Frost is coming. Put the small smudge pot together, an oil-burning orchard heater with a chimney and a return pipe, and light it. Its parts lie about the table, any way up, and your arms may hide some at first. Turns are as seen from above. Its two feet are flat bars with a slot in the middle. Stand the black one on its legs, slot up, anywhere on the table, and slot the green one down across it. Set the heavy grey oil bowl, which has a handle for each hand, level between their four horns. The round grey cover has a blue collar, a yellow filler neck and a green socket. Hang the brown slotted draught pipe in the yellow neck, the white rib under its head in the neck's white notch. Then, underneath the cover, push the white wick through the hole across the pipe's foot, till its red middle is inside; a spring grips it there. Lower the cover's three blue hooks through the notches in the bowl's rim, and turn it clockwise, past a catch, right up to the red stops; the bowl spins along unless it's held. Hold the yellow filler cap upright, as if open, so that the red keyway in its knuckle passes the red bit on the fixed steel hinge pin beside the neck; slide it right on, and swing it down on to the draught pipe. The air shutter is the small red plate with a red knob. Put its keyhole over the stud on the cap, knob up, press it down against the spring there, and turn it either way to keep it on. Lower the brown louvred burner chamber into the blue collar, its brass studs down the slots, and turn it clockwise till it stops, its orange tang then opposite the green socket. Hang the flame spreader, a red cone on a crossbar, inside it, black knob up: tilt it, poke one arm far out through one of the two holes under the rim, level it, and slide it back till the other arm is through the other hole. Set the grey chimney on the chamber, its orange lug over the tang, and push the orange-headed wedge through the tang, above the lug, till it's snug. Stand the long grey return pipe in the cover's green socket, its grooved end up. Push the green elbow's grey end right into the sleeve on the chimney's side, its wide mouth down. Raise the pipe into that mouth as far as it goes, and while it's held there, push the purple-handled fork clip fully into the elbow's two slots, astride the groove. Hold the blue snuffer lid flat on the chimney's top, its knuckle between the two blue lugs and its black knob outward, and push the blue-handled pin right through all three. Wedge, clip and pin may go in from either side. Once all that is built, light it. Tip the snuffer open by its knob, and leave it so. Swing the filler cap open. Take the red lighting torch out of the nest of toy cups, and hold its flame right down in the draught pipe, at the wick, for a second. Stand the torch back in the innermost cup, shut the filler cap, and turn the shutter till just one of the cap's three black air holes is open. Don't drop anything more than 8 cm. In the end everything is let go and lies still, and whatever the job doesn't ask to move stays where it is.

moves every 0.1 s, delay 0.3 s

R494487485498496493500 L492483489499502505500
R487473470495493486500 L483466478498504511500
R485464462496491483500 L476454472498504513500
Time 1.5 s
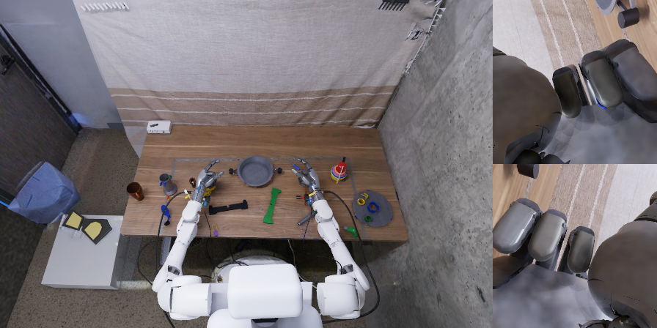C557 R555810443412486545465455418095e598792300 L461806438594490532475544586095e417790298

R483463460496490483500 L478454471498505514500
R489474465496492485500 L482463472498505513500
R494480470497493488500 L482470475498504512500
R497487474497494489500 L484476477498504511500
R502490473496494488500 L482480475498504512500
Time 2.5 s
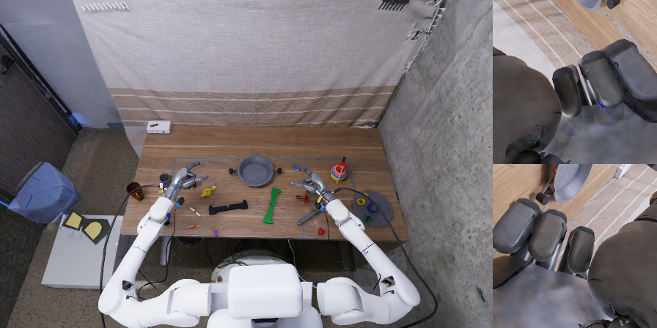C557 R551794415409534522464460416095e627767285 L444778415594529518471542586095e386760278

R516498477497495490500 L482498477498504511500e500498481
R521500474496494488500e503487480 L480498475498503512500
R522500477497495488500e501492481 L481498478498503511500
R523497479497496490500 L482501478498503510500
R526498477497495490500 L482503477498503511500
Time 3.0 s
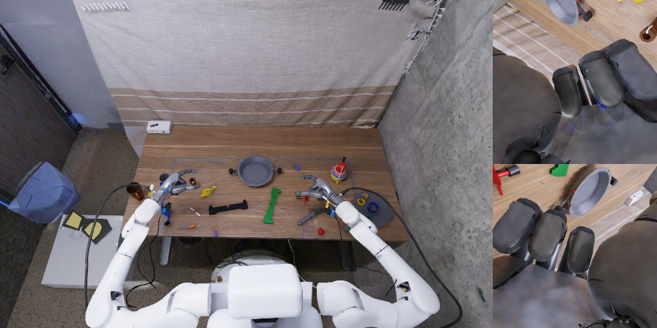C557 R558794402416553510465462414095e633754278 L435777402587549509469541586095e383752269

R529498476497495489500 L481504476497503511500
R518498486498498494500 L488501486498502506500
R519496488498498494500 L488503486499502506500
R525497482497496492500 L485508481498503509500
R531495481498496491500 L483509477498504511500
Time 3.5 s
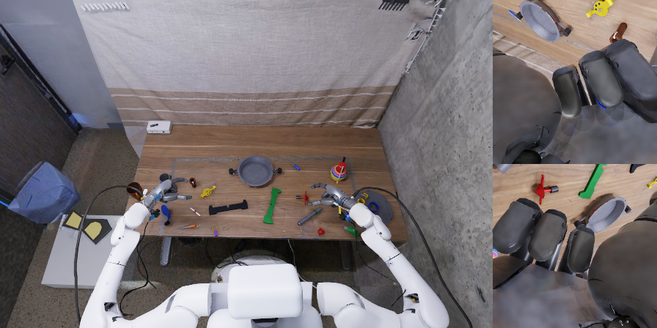C557 R570794391427568500466463413095e634750269 L427778391577564501467539586095e383749261

R521496488499497494500 L489505485499503507500
R521495488498497494500 L489506485498502507500
R527495484497496492500 L485511480498503509500
R532494484498497492500 L484511478498503510500
R522495489499498495500 L488508484498502507500
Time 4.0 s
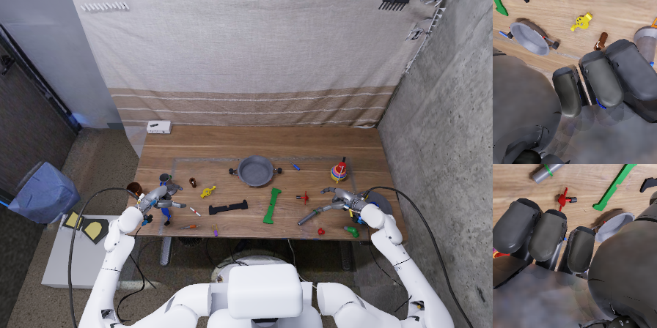C557 R581793383437577492468464412095e634747263 L421781383567574495466537586095e384747255

R518496491499499496500 L491506487499502505500
R517497491499498495500 L491507488499502506500
R517497491499498496500 L492507489499502505500
R513497493499499497500 L494505491499502504500
R512498495499500497500 L494505492499501504500
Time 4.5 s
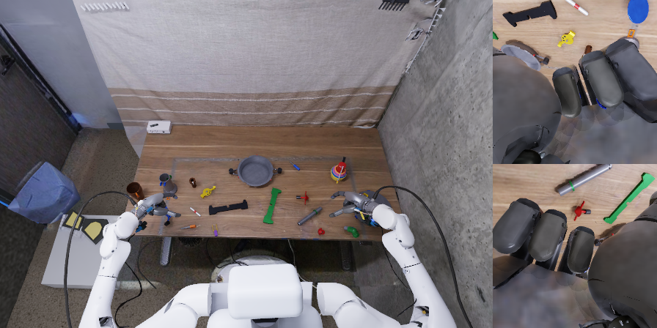C557 R592791377446583486468465412095e633745259 L415786374556582490465535587095e385746250

R509499495 L495504494499501503500
R508499496500499498500 L497503494
R507499496 L496503495500501502500e502504497
R507498496499499498500 L495503495499501503500
R508499496 L497502496
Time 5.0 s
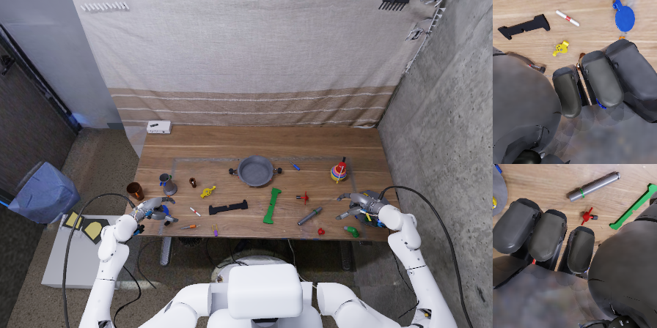C557 R598790374451586484468465412095e633744257 L412788370550585487465534587095e386746248

R505499498 L498501498500500502500
R502500499 L498500499
hold
hold
hold
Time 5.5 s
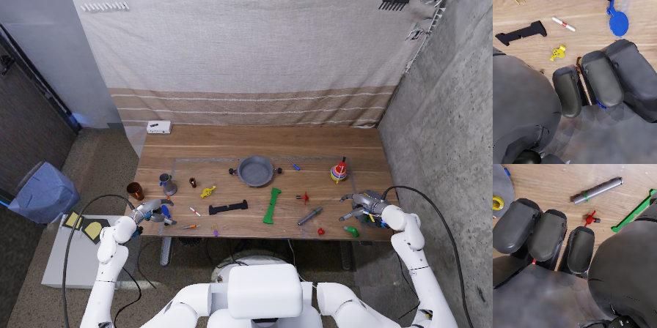C557 R600790373453587483469465412095e633744257 L411790368547587485464534587095e386746247

hold
L508508489502501501479
L516515479503503502479
L520519473502503501494
L521521475503503501489
L523522476503503501488
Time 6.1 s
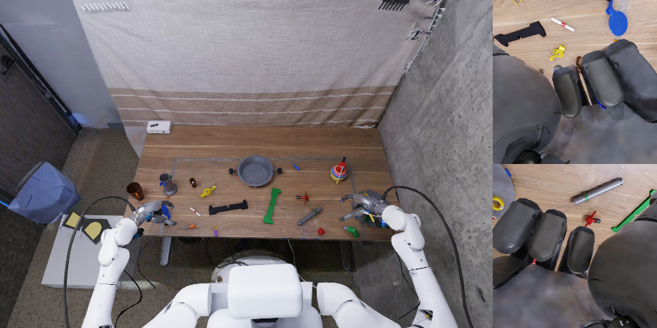C557 R601790372453587483469465412095e633744257 L412791366545588487464531588078e388747244

L524522476502503501500
L526524482503503502490
L528526488504504502489
L530526489503504501500
L528525498503504501500
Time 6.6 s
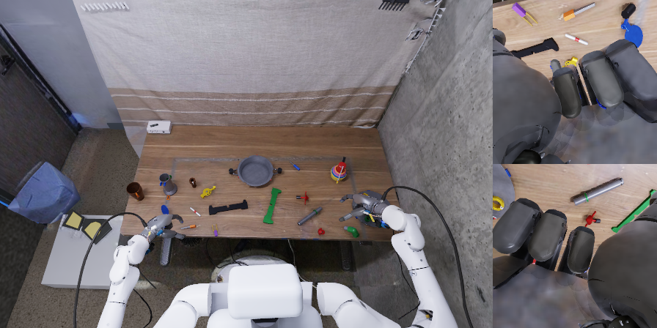C557 R601790372453587483469465412095e633744257 L422801356541591491467524591058e395749232

L528525507503504501500
L528524511504504501500
L525522517503503501500e495517520
L524521522503503501500
L522517525504503501500
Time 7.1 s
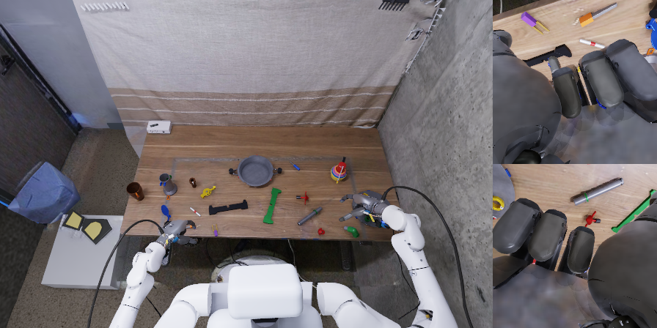C557 R601790372453587483469465412095e633744257 L434813356536593495472516595051e396752231

L521517526503503501500
L519517529503503502500
L518515530503503502500
L517513531502502501500
L515513533502502501500
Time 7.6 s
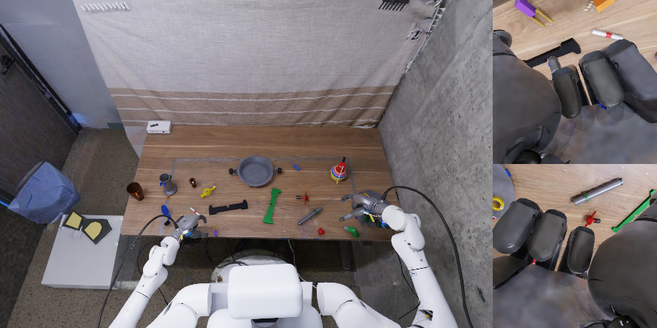C557 R601790372453587483469465412095e633744257 L444823367533594499476510597051e393759244

L514511533503502502500
L514511534503502502500
L514510534503502501500
L512509532503502501500
L509505522
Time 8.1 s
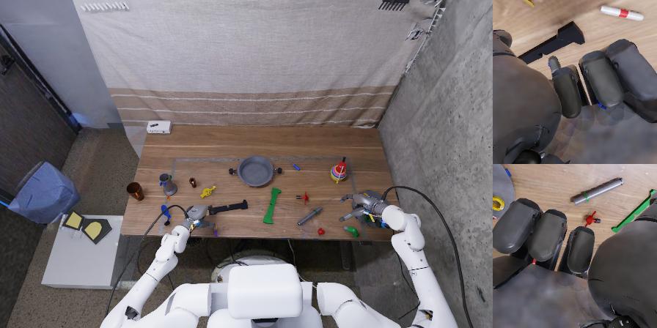C557 R601790372453587483469465412095e633744257 L451830382530595501479505598050e391766261

L508504518
L507505517501501500500
L506505516
L505503513501501501500
L504503511
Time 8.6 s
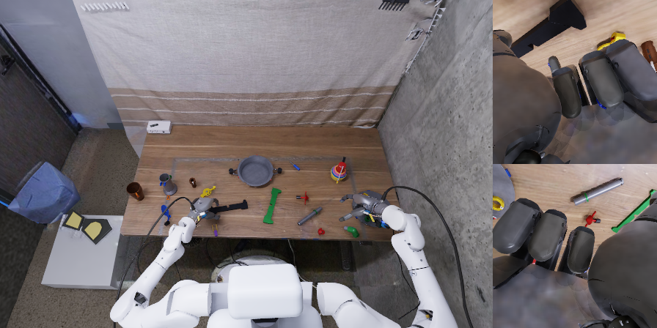C557 R601790372453587483469465412095e633744257 L455834394529596504480502598050e393773272

L504502509
L504503508
L504502508501501500500
L503502507
L502502507
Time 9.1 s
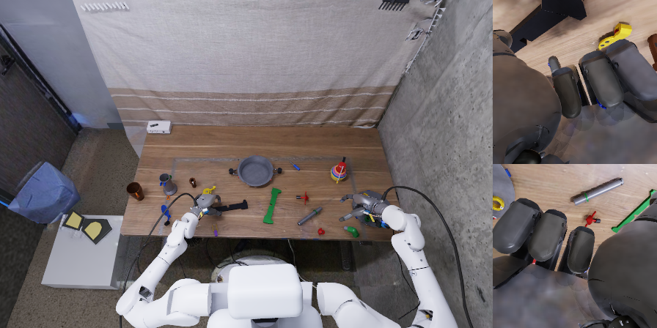C557 R601790372453587483469465412095e633744257 L457836399528596504481501598050e396776277

L502501505
L501500502
hold
hold
hold
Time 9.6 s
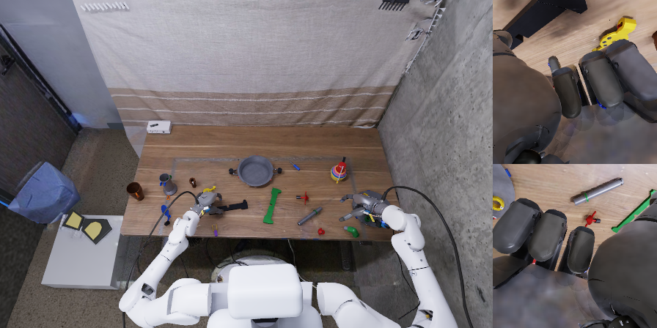C557 R601790372453587483469465412095e633744257 L458837402528596505482500598050e397778280

L503511501
L505521501
L507523500500501499493
L506520500500501499493
L504516501500500499495
L504513501
L503506500500500500460
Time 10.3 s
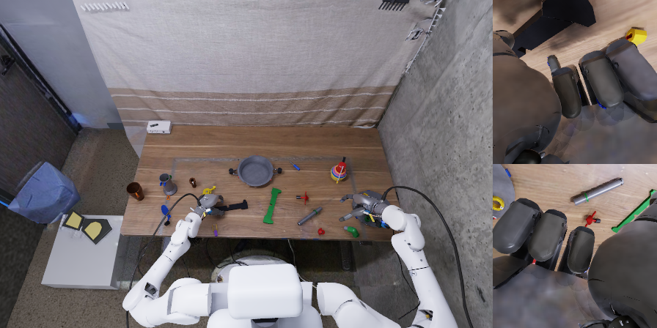C557 R601790372453587483469465412095e633744257 L460843402528596505483500599045e399780281

L502502500500501500461
L500500499500500500480
L499499499499500500480
L499500499499500500480
L499491499
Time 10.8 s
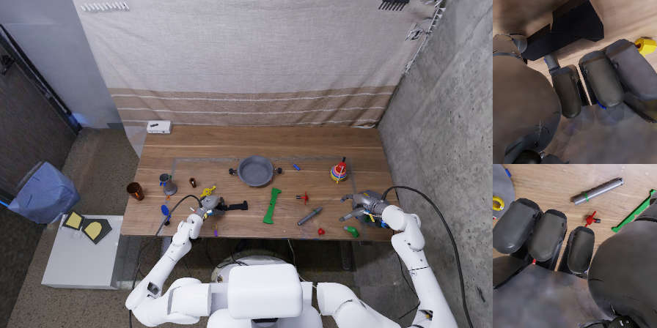C557 R601790372453587483469465412095e633744257 L461847402529595505483500599023e401781281

L500483500
L500477501
L500476502
L500476501
L500476501
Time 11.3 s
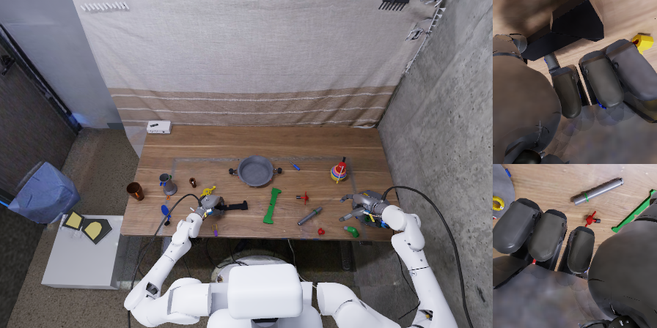C557 R601790372453587483469465412095e633744257 L461844402529596504483501599023e400780281

L500484501
L500493501
hold
hold
hold
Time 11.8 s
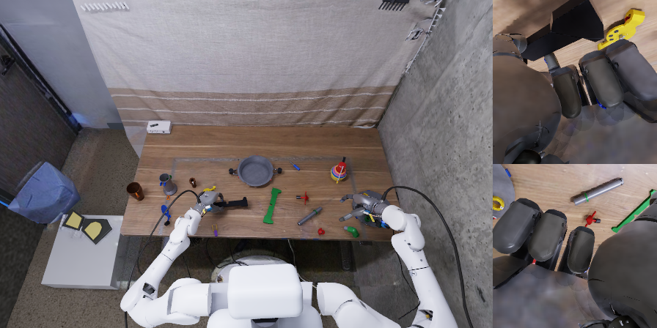C557 R601790372453587483469465412095e633744257 L461835402529596504483501599023e398778281

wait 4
L508495500495501494490
L515489500489502489490
L517484505488502487490
L517482508489502487490
R495505506499501507468 L517483507489502486490
R489510511498502515468 L517484506488502486490
R487513514497503518473 L517485505488502487490
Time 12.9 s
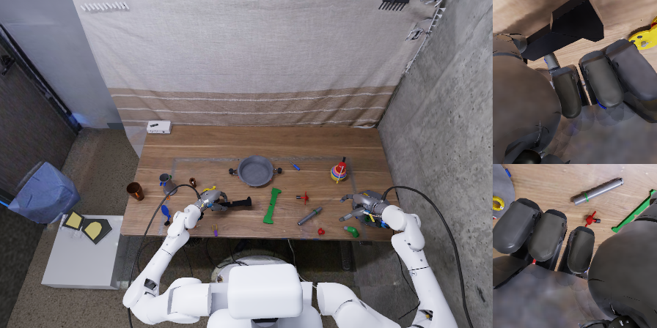C557 R601790372453587483469465412095e633744257 L467831401544589489487519597023e399779285

R487514515497503518486 L519485505488502487490
R485514516497501518482 L520485504488502486490
R483514516497501518487 L519486504487502486490
R481513518498500518500 L519486504487502486490
R479512518498499519500 L520486504487502486490
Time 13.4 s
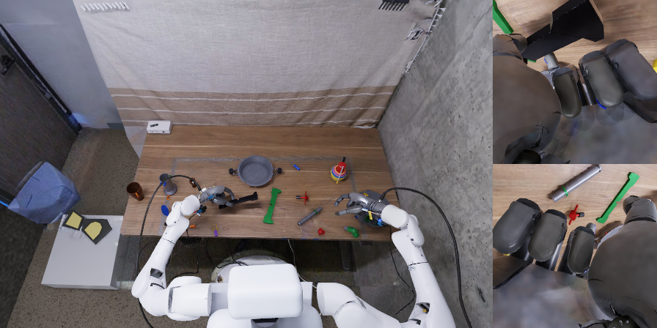C557 R594794378431570481477454414042e633747263 L476824402563571468499542591023e404782295

R478512520498499518500 L520486504487502486490
R477513520498499518500 L520487503487502486490
R474510521499497518500e492529532 L520486503487502486490
R473510522499496518500e487538533 L520487502487502486490
R481504515499498511500 L512492503493502492490
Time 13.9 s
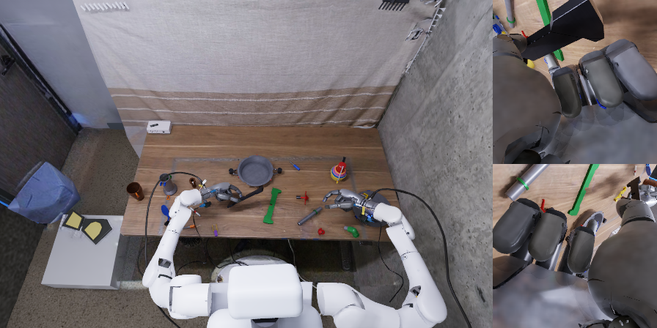C557 R583797387411541479495446416033e633752275 L485818403577543452515560578023e411784304

R481502516500497510500 L512493502493502493490
R475500520500496514500 L515489501490502490490
R478501517500497512500 L515491500492502491490
R478499518500496510500 L513492501493501492490
R475497521501495512500 L514490501491502490490
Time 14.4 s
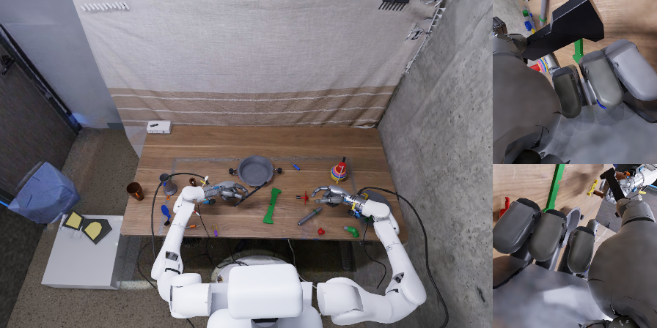C557 R572800395405518473513446417033e628765288 L492813403581518445530569566023e417785311

R474498520501495511500 L514491501491502490490e508497512
R475498520500495510500 L514491501492502491490e507497511
R473495522501494510500 L513493500492502492490
R470495523501494510500 L515492500491502491490
R470494522501494509500 L515491500491502491490
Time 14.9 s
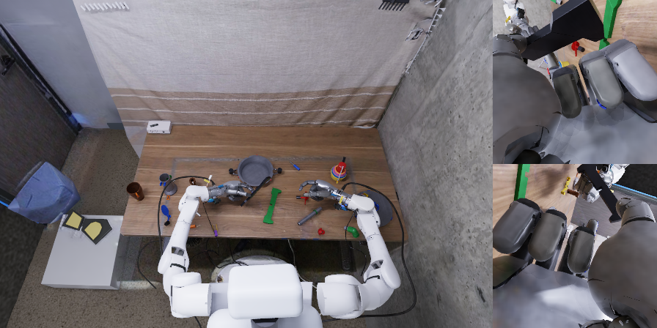C557 R560800403406498465531450419033e616776303 L499809404581495442544571555023e423785316

R469494519501494507500 L515490500491502491490
R468493519501493506500 L515490500491502490490
R481495512500496503500e484491527 L510494500495502494490
R482495510500497502500e490491520 L509495500496502495490e503496507
R480498506501496501500 L509493501495501494490e503496507
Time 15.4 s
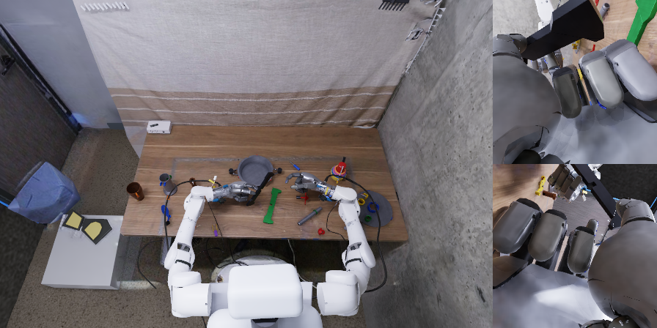C557 R544797412413484454548458423033e601780321 L505805404577474442556571542023e428785320

R475496506501496502500 L510496499494502495490
R481495507501497502500 L508497499495502495490
R486497505 L508495499496501496490
R491497505500498500500 L506496500498501497490
R497499502e497493508 L506495500497501496490
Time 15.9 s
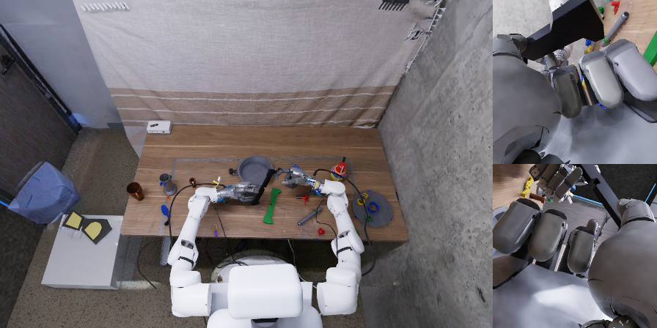C557 R533795416417480448555461426033e592776332 L509803404573461444564568535023e431784323

R499499502 L507494500496501495490
R500503500 L508494499496501495490
L508494500496501495490e502497505
L508494500495501495490e502496506
L508498498496502497490
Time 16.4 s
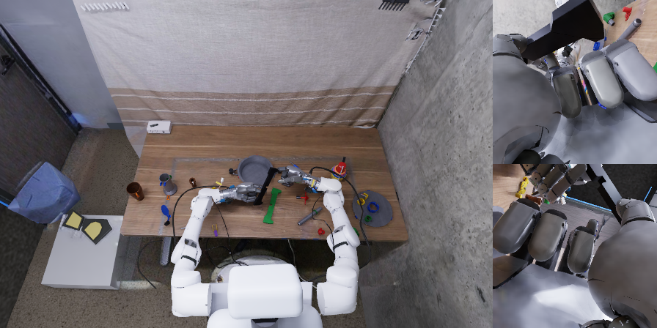C557 R530794417418480446557462427033e589774337 L512801404569452446569566530023e434784324

L505499499498502498490
L503498499
L502497500
L502498499
L501498499
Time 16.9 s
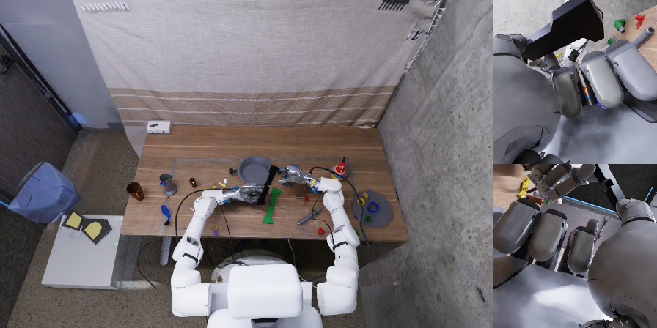C557 R530794417418480446557461427033e589774337 L514799404565445448574563525023e436783326

L501498499
L501498499
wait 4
R493497495502500500500
R487494491504500499500
R485495488504498499500
R487496490503498500493
R490497493502499500493
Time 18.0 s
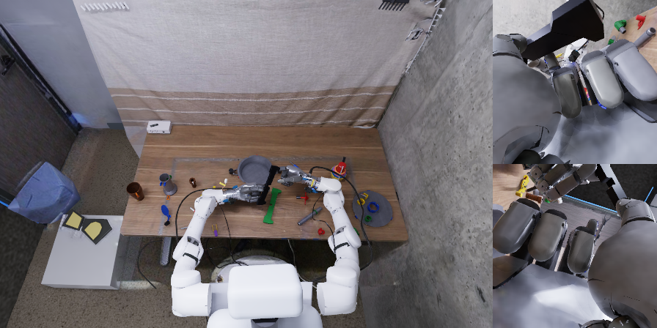C557 R528793417418481447556463426033e590775335 L514799404565445448574563525023e436783326

R493498494
R493498495e510499495
R495499496501500499500e509497497
R493502494
R492500494
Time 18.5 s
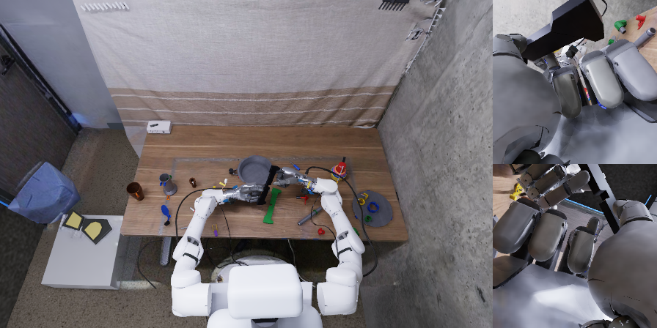C557 R524791413418484445557466426026e594778330 L514799404565445448574563525023e436783326

R492500495
R495501496
R497501498499499500476
R499502499499500500476
R499501500500500500494
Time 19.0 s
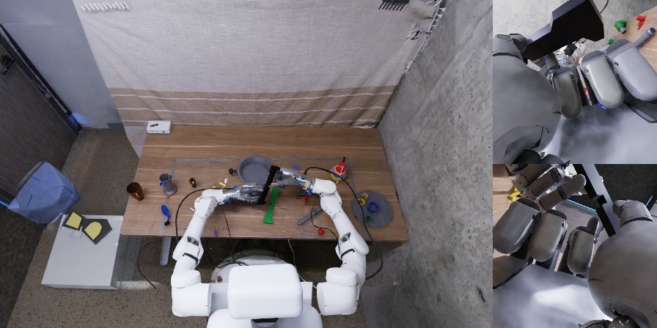C557 R521791411418485444557466425026e597777329 L514799404565445448574563525023e436783326

R499501500500500500494
R499501500500500500494
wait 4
L500500500500500500528
L500500500500500500528
L500500500500500500519
R501498500 L500503501
R501498500 L500503501
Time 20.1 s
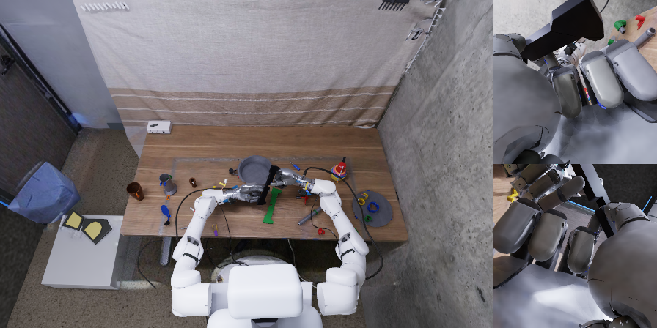C557 R521791411418485444557466426009e597778329 L514799404564444447574562525034e436783326

R501498500 L500502501
L500502500
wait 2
L491509508
L482517516
R498506492506498494494 L475515516503498505500
R495512483511497489494 L472509513508497510500
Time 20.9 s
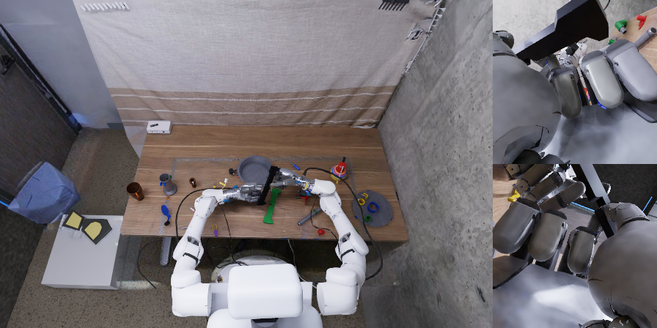C557 R521791411418485444557466426009e597778328 L514799405564445447574562525045e436783327

R494513480513496487494 L471503505511498513507
R493514478513495487494 L474498500512498515507
R493513479514495487494 L475496495513498515506
R494512479514496487494 L475497493513498515500e455496478
R494511481513496487494 L476497493513498515500e458492480
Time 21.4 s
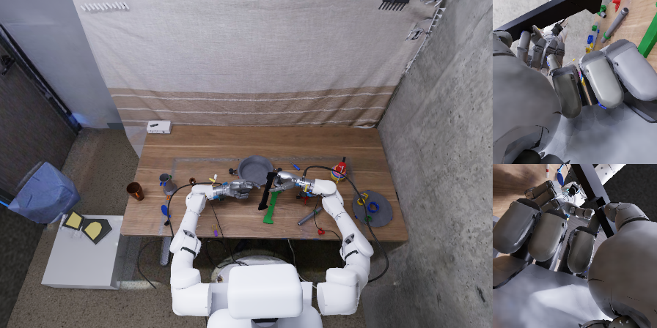C557 R519796405420507440556469423009e601776326 L502804410573461444563569534050e432777331

R493510481513495487494 L477499491513499515500
R492508483514495487494 L477499491512498515500
R493506485514495487494 L476498493512498515500
R493505487513496487494 L476497493512498515505
R493504489513496487494 L477497494512498515505
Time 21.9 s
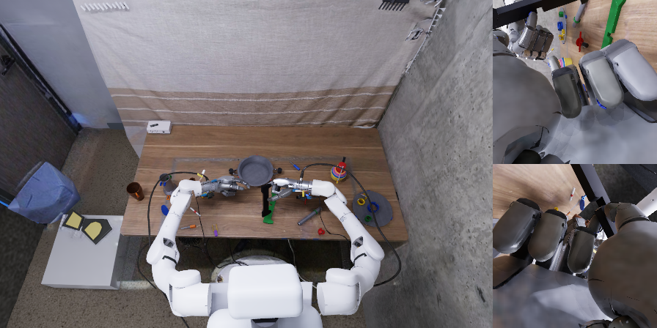C557 R517802395431541440555476420009e609773322 L489803408582495443541574553054e412775320

R493502490514495488494 L477497494512498515500
R492501492514495488494 L477497494513498515500
R493500495514496487494 L477497493513498515500
R493500496514496487494 L477497493512498515500
R492499497514496487494 L477497493512498515500
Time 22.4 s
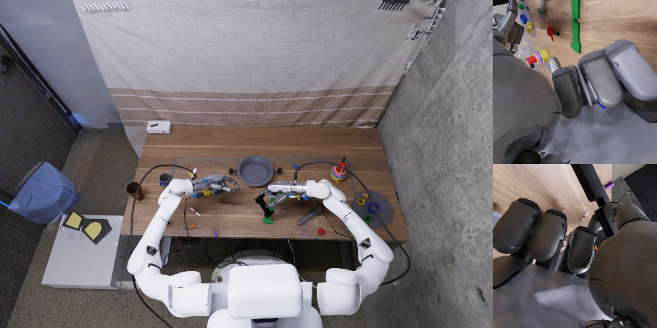C557 R514806389449569449556482419009e615769320 L477801406581530450518569570057e399769310

R492499499514496488494 L477498493512498515500
R492500500514495488494 L477498492512498515500
R493501500513495487494 L477498492511498515500
R491501502513496487494 L477499492511498515500
R490502503514496488494 L478499493512498515500
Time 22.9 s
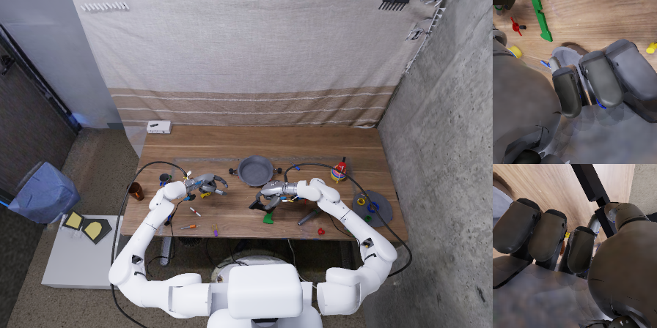C557 R511808388471590467559490420009e616766321 L466799404571561464497553584057e389759300

R490507504514495488494 L478500492512498516500e492486477
R490511505513495487494 L478500491511499516500e495491476
R490516507513495487494 L480499491511498514500
R490520508513495488494 L478500492511498515500
R491526509512496487494 L479501491511498515500e500505474
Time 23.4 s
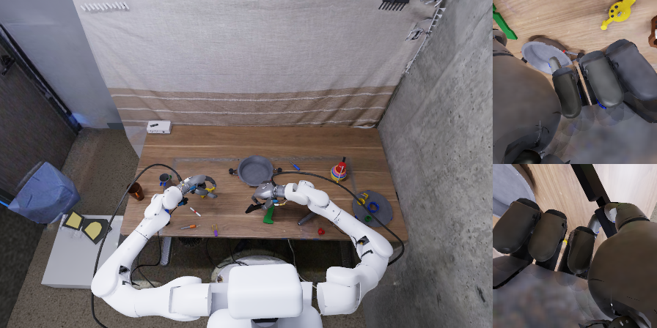C557 R509811391496599491563495422009e613767324 L453797402551584483481531593057e383749289

R491531510512496487494 L479501491511498514500e503518473
R491532510511496489494 L490502492505498506500
R493529508509496490494 L499502494
R494524506507497492494 L501501497e504514497
R495514502504498496494 L501501498e505518497
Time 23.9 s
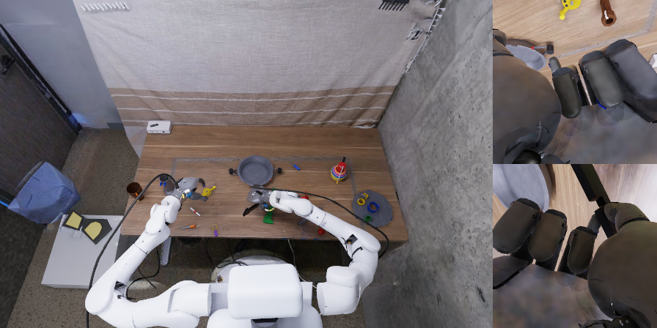C557 R505823397519597516568499426009e605772328 L442796400527596503473505596057e382749278

R496512502503498497494 L503500500
R497512505504499496494 L503499500
R497512504504499496494
R497510503503499497494 Le505514498
R497509502503499497494 Le506516498
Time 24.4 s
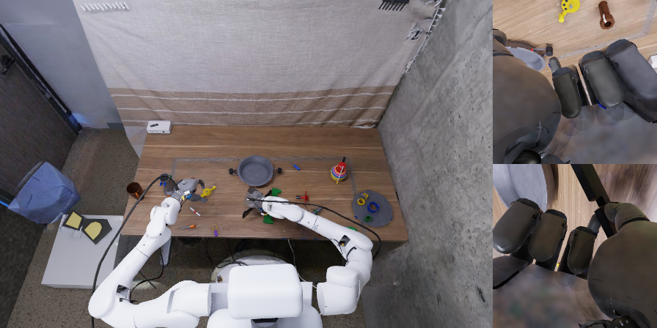C557 R504832400529592528571500429009e600775329 L442796399527596503472505596058e383753276

R498508503503499497494
R497508502502499498494
R498508503502499498494
R498506502502499498494
R498503501 Le503509499
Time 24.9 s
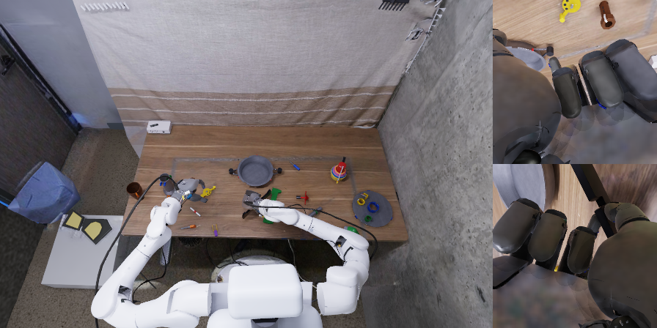C557 R503836402533588534572499430009e598777329 L442796399527596503472505596058e384756276

R498501500 Le503508499
hold
hold
hold
R498503500500501499494
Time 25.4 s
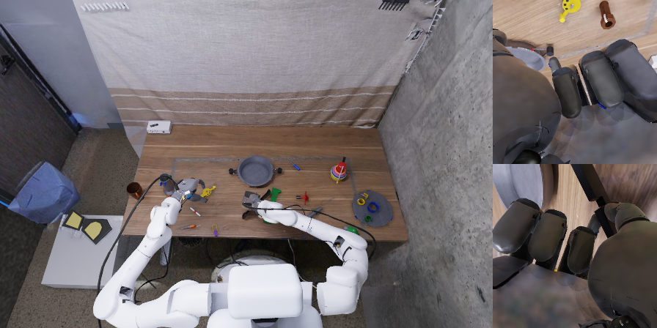C557 R503838402535587535573499431009e596777329 L443796399527596503472505596058e385758276

R498506499500501498494
R498505498
R500506499
R500507500
R500507500
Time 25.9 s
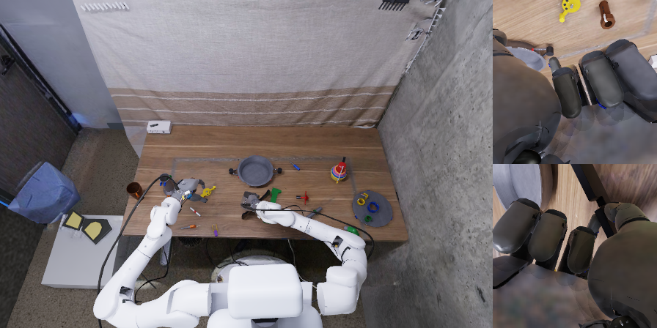C557 R502839402536586536572498431009e595778330 L442796399527596503472505596058e385758276

R500505499
R500503500
R500502500
R500501500500500499524
R499500500500500500524
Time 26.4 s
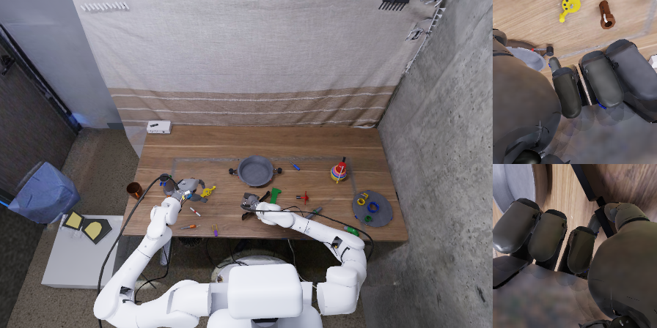C557 R502842402537586535572498431009e595778329 L442796399527596503472505596058e385758276

R499500500501500500516
hold
R501502499
hold
hold
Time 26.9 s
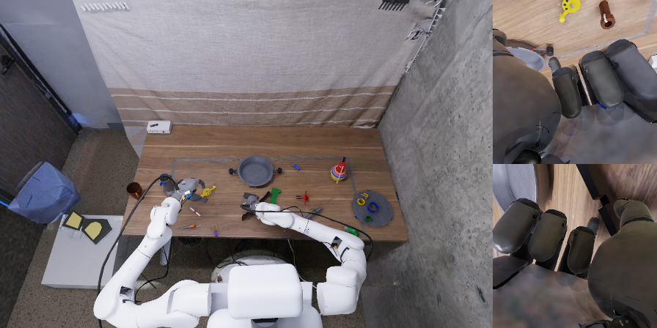C557 R502842402537586536572499431027e594779329 L442796399527596503472505596058e385758276

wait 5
R495489495
R490478491
R490471490499497502510
R495470492498494503510
R513483499496490504514
R524494504494487505511
R534500508494487504507
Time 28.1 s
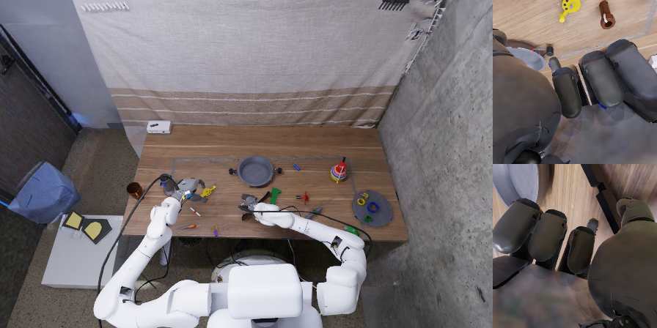C557 R500836397535587535574497433034e596777330 L442796399527596503472505596058e385758276

R533500508494486505500
R521499507497492502500
R519500507498494501500
R515500501496491504500
R522502504496493503500
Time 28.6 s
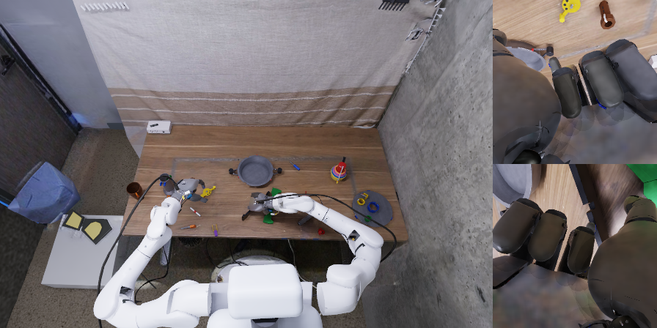C557 R511834397520593531588497452047e608766331 L442796399527596503472505596058e385758276

R514500506498496501500
R509499504498496501500
R508499502498495502500
R508500502498496501500
R508500502498497501500
